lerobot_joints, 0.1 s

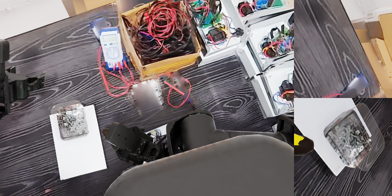R joints -14 -28 71 -119 -50 48 -38, 256 90 120, 43 50 -75, 76 -65 0, 23. L joints -38 67 -63 -103 77 36 13, 488 286 184, 55 -25 -79, -42 -91 0, 81. Camera 158 30 939, 23 -6 -97, -25 -97 0
{"right_j1.pos": -14.0, "right_j2.pos": -27.7, "right_j3.pos": 70.9, "right_j4.pos": -118.6, "right_j5.pos": -50.0, "right_j6.pos": 47.9, "right_j7.pos": -37.9, "right_grip.pos": 22, "left_j1.pos": -38.3, "left_j2.pos": 67.1, "left_j3.pos": -62.7, "left_j4.pos": -103.5, "left_j5.pos": 76.8, "left_j6.pos": 36.4, "left_j7.pos": 12.6, "left_grip.pos": 75}

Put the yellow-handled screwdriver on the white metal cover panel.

{"right_j1.pos": -14.7, "right_j2.pos": -24.8, "right_j3.pos": 71.8, "right_j4.pos": -117.2, "right_j5.pos": -47.2, "right_j6.pos": 50.5, "right_j7.pos": -34.2, "right_grip.pos": 7, "left_j1.pos": -38.3, "left_j2.pos": 67.1, "left_j3.pos": -62.7, "left_j4.pos": -103.5, "left_j5.pos": 76.8, "left_j6.pos": 36.4, "left_j7.pos": 12.6, "left_grip.pos": 75}
